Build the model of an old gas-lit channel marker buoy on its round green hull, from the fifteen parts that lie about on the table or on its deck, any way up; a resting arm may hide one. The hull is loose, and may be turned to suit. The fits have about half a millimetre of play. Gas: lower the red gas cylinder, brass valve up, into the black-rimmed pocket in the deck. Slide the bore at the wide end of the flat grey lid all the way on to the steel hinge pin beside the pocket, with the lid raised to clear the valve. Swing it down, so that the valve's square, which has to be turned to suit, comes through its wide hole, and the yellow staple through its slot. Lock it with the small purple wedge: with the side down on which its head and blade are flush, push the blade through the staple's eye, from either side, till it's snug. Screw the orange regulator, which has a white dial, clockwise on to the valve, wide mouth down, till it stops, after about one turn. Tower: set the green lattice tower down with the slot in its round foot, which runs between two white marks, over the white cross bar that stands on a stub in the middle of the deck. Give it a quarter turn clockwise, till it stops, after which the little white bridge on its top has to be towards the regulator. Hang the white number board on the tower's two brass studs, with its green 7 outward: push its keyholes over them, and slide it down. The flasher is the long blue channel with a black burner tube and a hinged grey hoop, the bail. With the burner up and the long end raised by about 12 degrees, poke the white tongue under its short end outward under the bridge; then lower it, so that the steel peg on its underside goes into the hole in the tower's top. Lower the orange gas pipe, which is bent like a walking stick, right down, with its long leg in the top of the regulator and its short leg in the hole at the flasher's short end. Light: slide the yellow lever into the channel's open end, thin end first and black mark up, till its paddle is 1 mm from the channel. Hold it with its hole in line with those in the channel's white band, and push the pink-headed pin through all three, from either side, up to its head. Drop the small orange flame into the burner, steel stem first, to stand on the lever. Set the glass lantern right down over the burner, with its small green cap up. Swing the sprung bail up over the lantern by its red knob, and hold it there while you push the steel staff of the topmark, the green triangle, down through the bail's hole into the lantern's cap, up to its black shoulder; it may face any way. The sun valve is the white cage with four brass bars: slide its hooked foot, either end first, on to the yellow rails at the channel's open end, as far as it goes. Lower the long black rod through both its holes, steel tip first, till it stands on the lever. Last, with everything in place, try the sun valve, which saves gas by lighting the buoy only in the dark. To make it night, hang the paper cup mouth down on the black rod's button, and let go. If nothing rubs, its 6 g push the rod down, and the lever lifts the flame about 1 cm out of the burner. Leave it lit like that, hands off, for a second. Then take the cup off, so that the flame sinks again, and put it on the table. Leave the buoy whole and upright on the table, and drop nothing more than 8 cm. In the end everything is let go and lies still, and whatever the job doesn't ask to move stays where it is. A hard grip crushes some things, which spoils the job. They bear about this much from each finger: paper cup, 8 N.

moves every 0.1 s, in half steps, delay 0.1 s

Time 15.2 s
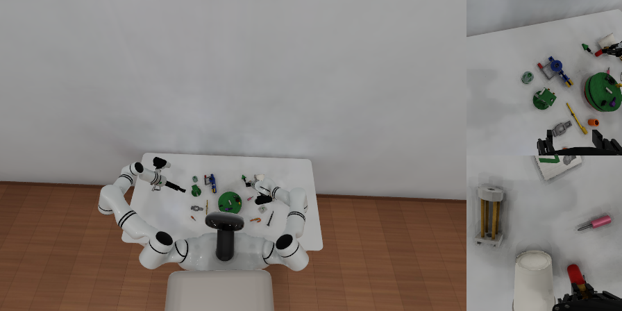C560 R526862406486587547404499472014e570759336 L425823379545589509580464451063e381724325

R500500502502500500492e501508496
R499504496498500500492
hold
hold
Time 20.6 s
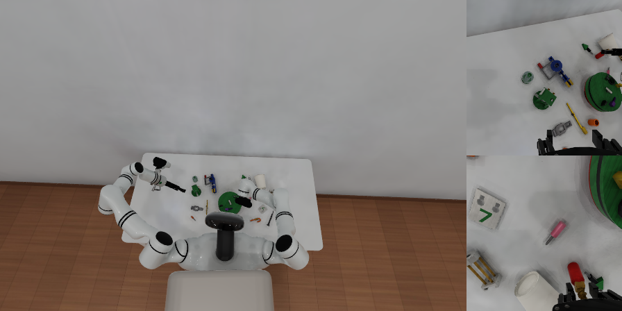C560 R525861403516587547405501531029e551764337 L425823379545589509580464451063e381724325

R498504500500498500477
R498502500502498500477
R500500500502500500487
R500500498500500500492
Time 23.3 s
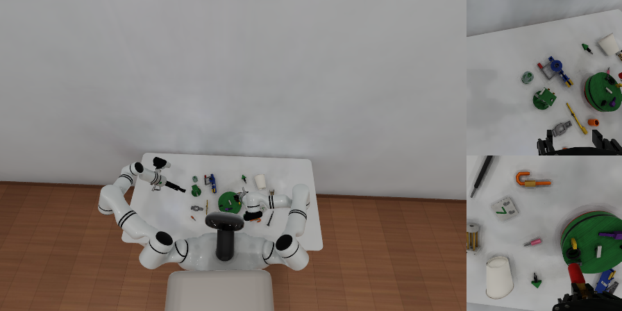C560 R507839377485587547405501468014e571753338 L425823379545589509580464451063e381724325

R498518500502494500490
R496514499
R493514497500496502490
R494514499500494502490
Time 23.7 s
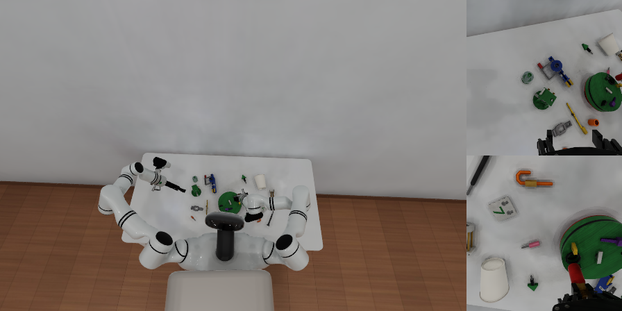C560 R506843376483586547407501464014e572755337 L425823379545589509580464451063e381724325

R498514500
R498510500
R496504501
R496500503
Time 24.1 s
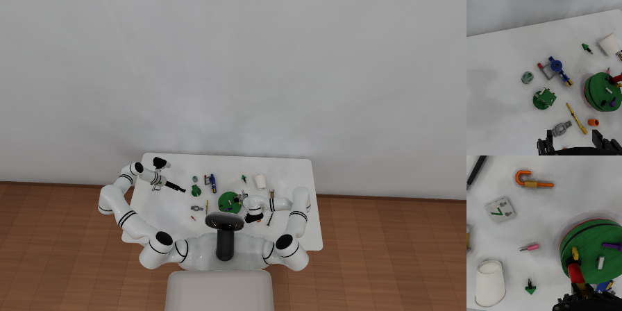C560 R506845376482586547407501463014e572757336 L425823379545589509580464451063e381724325

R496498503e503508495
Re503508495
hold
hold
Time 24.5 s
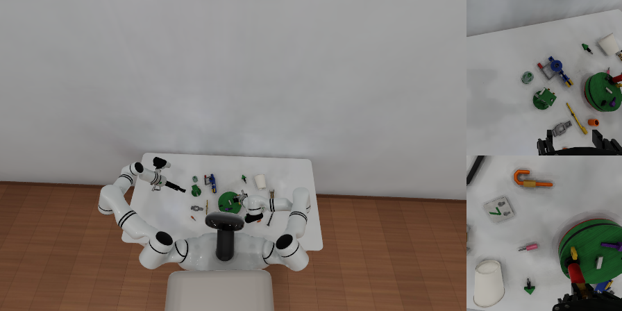C560 R506845376481586547407500462014e572757335 L425823379545589509580464451063e381724325

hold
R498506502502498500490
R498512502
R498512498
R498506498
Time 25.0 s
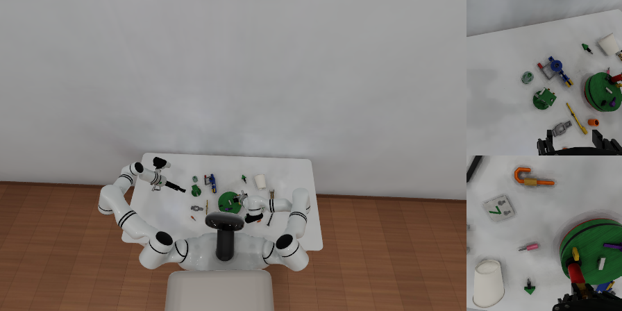C560 R506846376481586548407501462014e572758335 L425823379545589509580464451063e381724325

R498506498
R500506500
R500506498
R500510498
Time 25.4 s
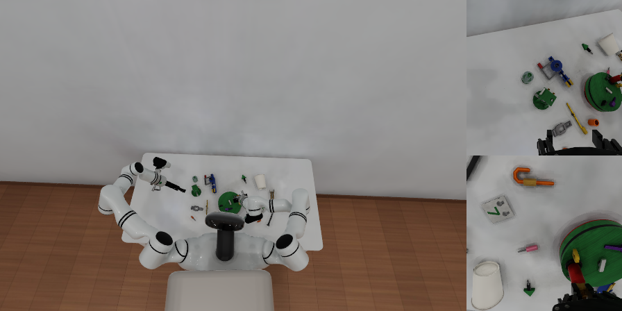C560 R506847377481586548408501462014e572759335 L425823379545589509580464451063e381724325

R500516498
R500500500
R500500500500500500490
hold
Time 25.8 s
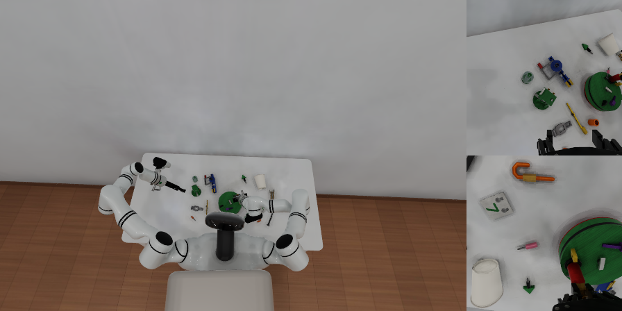C560 R505847378481585549408501462014e572760335 L425823379545589509580464451063e381724325

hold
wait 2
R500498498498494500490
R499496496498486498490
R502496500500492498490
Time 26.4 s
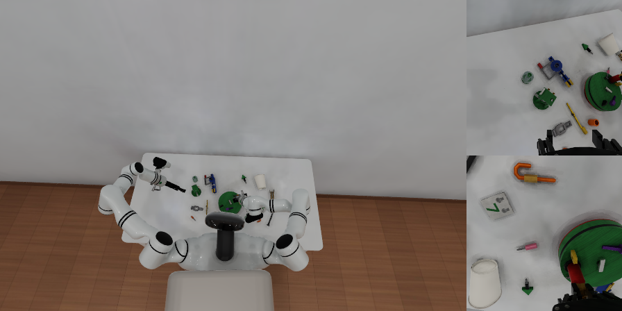C560 R505848377480586547409501459014e572759335 L425823379545589509580464451063e381724325

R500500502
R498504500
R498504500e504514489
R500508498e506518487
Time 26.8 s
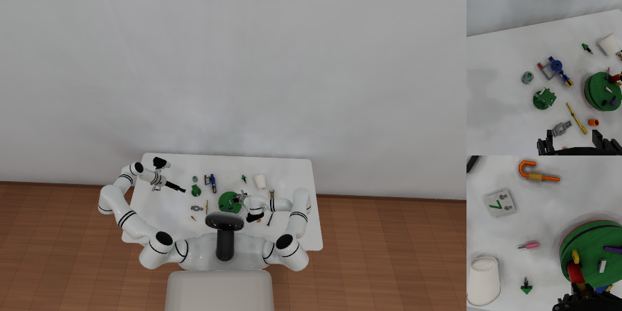C560 R505848377479586547410502456014e573758335 L425823379545589509580464451063e381724325

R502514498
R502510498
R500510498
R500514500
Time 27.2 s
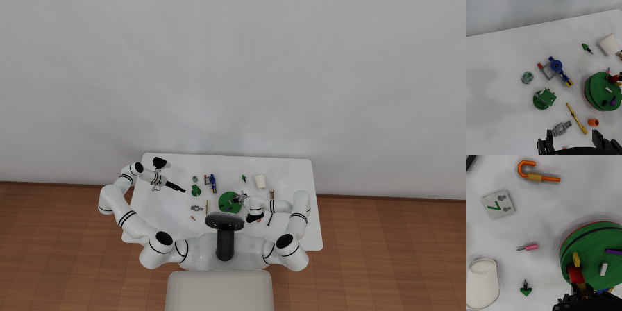C560 R505850377479586547410502457014e573761333 L425823379545589509580464451063e381724325

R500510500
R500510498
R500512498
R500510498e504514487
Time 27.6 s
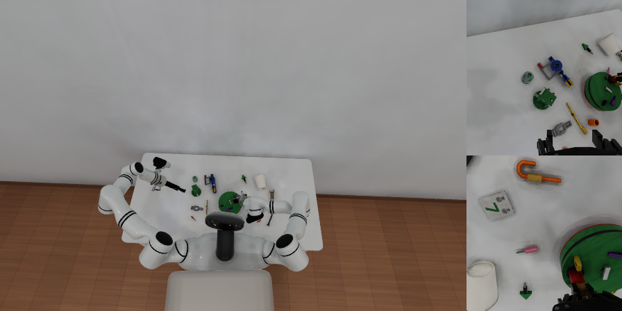C560 R505852377479586547410502457014e573762333 L425823379545589509580464451063e381724325

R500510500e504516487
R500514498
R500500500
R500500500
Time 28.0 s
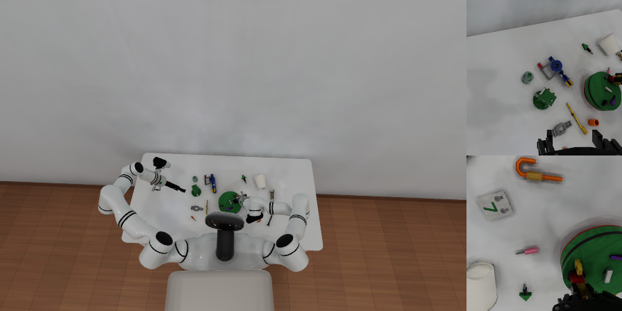C560 R505853378479585548410502457014e572764331 L425823379545589509580464451063e381724325

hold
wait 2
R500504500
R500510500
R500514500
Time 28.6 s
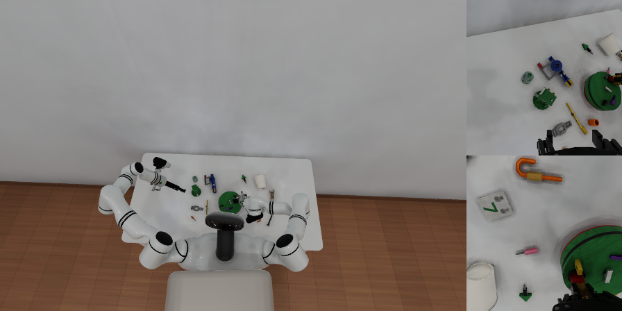C560 R505853378479586547410502457014e572764331 L425823379545589509580464451063e381724325

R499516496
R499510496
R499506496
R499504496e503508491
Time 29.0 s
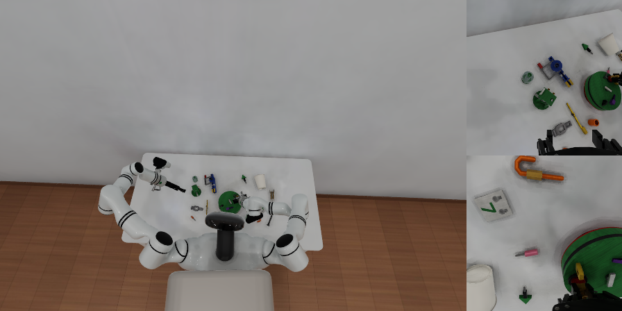C560 R505855378479585548410502457014e572765331 L425823379545589509580464451063e381724325

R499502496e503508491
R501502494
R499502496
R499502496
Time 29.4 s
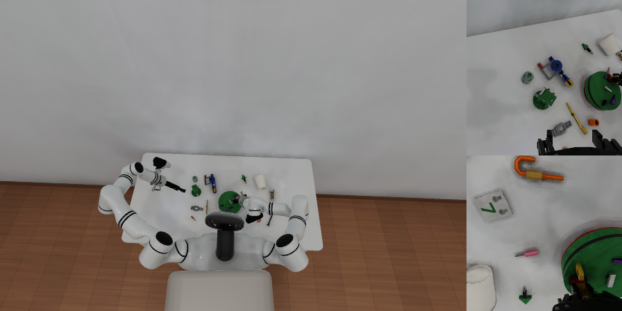C560 R505855378479585548410502457014e572766330 L425823379545589509580464451063e381724325

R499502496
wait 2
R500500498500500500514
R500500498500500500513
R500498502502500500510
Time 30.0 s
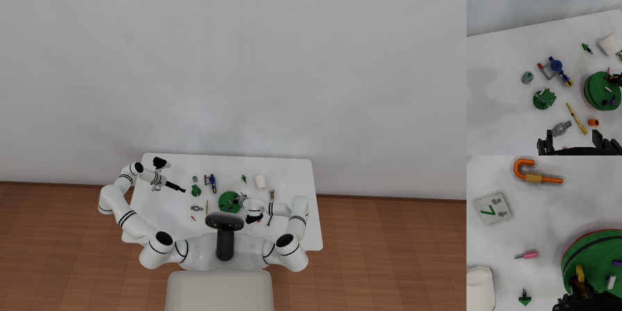C560 R505856378479586547410502457020e572767330 L425823379545589509580464451063e381724325

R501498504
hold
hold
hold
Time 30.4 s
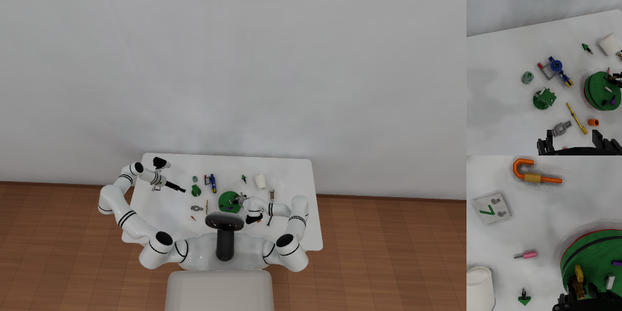C560 R505856378479586547410502457026e572767330 L425823379545589509580464451063e381724325

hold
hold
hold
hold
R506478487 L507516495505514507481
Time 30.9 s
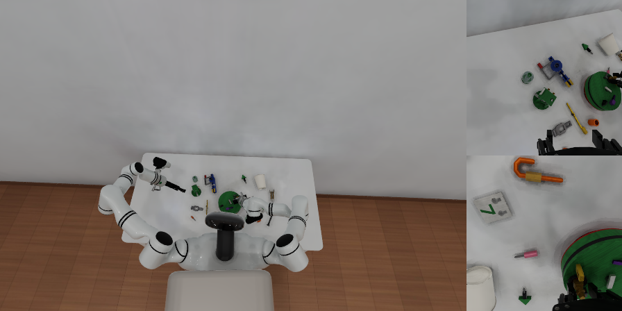C560 R505856378479585548410502457026e573766330 L425823379545589509580464451063e381724325

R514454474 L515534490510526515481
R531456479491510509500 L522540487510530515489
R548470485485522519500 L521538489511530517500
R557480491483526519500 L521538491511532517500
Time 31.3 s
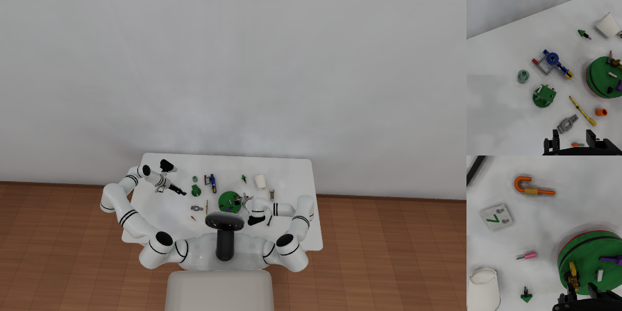C560 R508848373477586545408495461026e578763328 L427830377538592507573475436045e383725327

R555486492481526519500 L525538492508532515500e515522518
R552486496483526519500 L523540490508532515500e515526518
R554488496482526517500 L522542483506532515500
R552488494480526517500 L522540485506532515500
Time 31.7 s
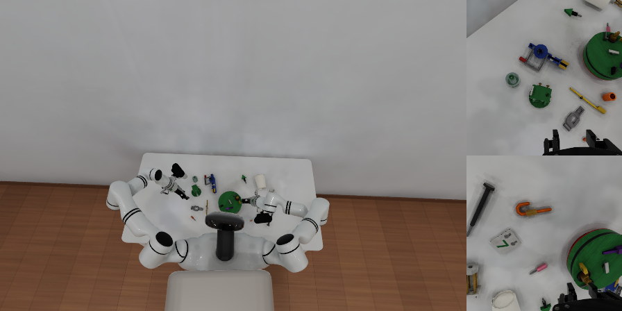C560 R518845371472588537404477481026e590757323 L431838374528596506559488420045e386728331

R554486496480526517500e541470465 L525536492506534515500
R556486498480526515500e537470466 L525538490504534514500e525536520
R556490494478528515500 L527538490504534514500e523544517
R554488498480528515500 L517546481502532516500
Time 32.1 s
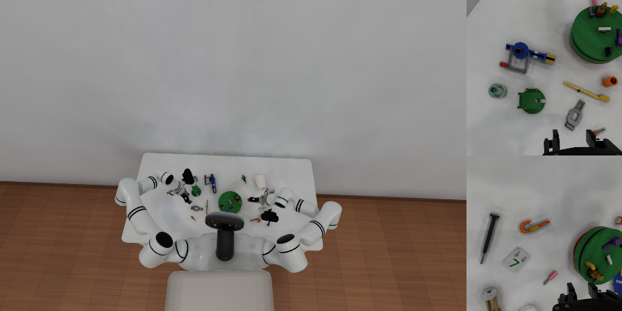C560 R527843368466590528407464502026e597751317 L435846373518598505539497408045e392732336

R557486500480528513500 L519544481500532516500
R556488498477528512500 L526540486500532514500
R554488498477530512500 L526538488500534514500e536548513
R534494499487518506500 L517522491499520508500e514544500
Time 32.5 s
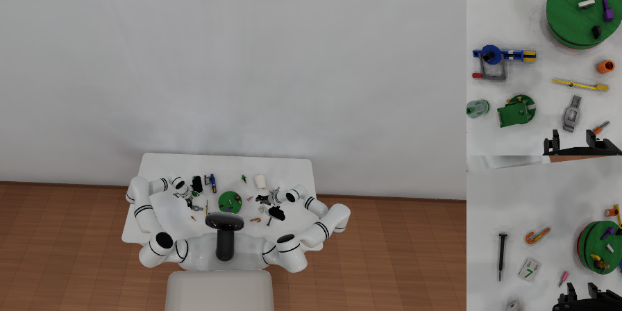C560 R537840366461590520414456526026e602745313 L438854370507600503516502401045e399739340

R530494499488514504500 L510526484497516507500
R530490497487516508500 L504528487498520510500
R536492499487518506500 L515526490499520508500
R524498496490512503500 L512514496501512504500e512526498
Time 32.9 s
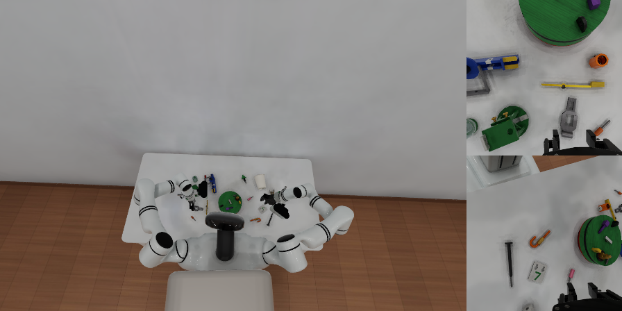C560 R543839365458589516420456540026e603744310 L440860368501600501502501400045e404746341

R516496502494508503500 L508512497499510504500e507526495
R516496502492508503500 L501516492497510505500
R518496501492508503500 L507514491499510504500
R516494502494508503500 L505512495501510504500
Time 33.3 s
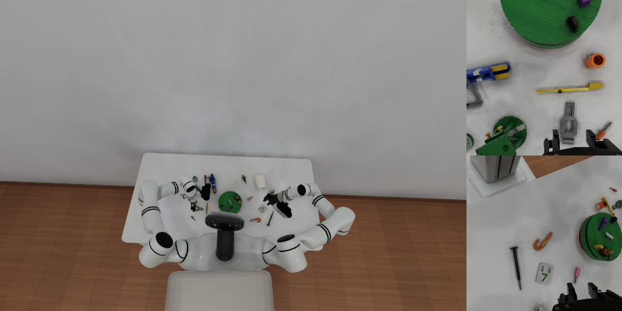C560 R546838365457589513424456548026e604744310 L442862367498600501494501400045e407750341

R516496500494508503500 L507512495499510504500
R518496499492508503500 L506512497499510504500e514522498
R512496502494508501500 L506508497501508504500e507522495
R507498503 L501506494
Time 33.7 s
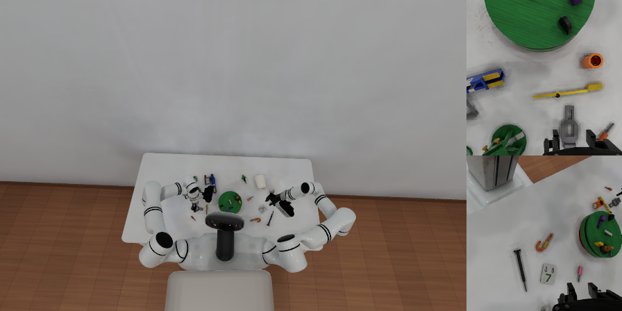C560 R549837364456589511428457554026e604743309 L443864367495600501487501401045e410752342

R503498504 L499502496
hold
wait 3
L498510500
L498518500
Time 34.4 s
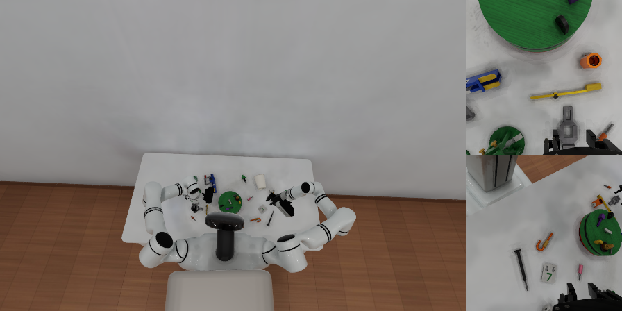C560 R549837364456589511428458555026e604743309 L443865367495600501486500401045e410754341

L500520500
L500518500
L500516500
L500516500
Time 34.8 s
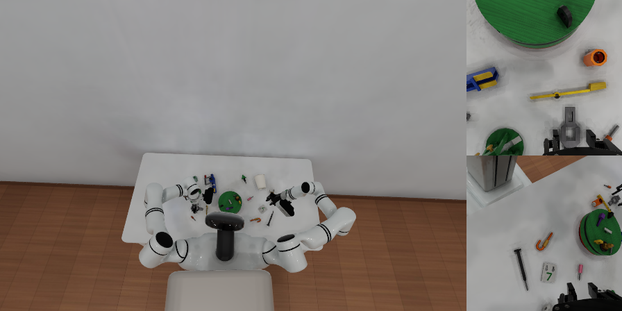C560 R549837364456589511428458555026e604743309 L442869367494600501486500401045e411756340

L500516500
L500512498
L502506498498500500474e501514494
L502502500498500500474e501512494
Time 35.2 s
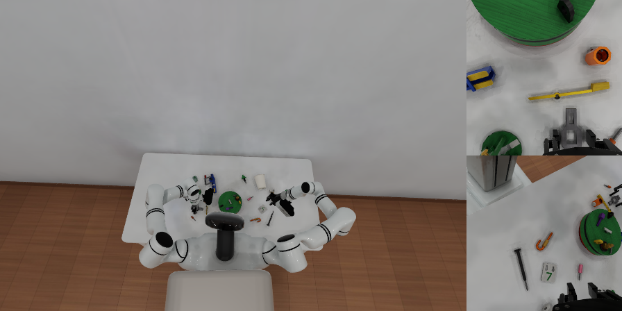C560 R549837364456589511428458555026e604743309 L442871367495600501486500401039e412758340

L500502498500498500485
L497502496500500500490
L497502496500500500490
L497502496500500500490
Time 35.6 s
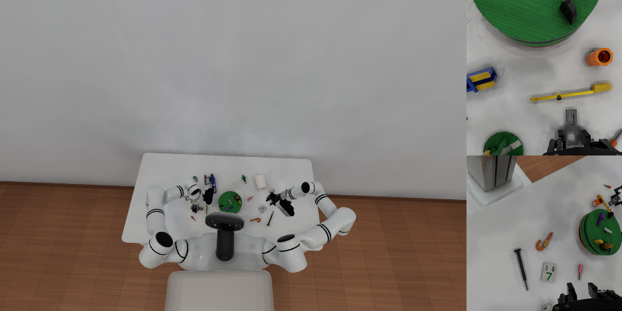C560 R549837364456589511428458555026e604743309 L443871367495600501486500401030e412759339

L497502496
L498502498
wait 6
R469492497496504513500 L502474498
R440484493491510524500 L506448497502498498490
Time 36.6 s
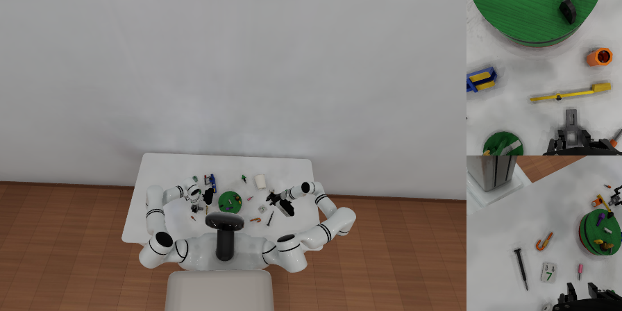C560 R548837365455588511429457556026e604744309 L443870366495600501487500401030e411758339

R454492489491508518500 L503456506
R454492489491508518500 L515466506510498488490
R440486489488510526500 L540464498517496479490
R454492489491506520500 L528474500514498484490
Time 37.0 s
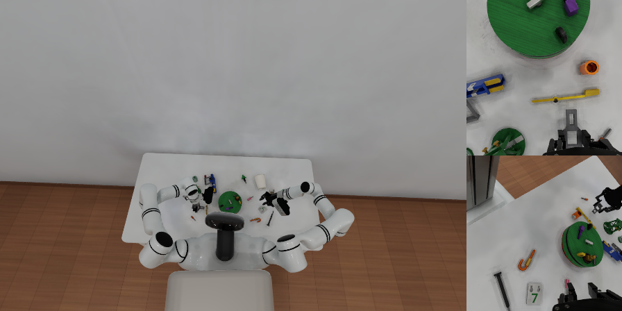C560 R537833364442581510440450563026e603747309 L447862366501600505489505401030e405754339

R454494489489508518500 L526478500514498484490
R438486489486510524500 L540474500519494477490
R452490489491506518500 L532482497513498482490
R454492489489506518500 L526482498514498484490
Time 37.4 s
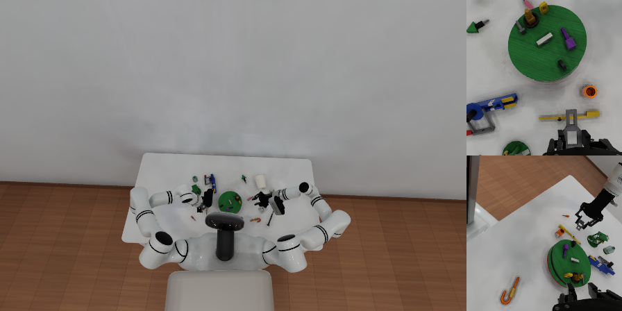C560 R527831362432573508452447570026e601753309 L455857365515598516493517402030e397753334

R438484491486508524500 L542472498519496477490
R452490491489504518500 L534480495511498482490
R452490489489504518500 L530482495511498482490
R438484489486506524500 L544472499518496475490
